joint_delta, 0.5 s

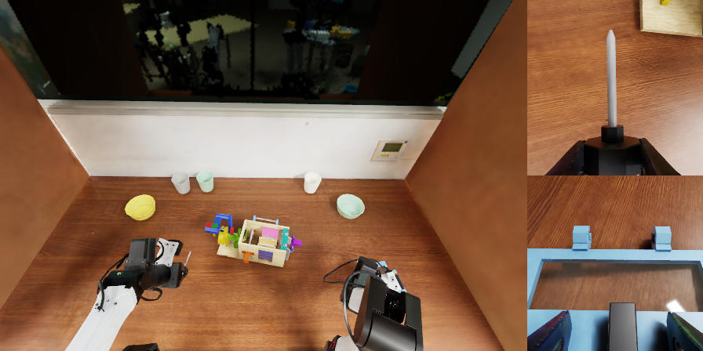R joints -27 89 16 30 34 39, 226 -469 38, 28 -77 -57, -96 -23 -16, 54. L joints 3 60 36 -39 20 6, 246 207 112, 44 -32 -84, -18 -95 26, 30. Camera -57 -32 886, 69 -3 -73, -1 -100 3

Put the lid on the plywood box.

R501504498505503499448 L500500500500500500494
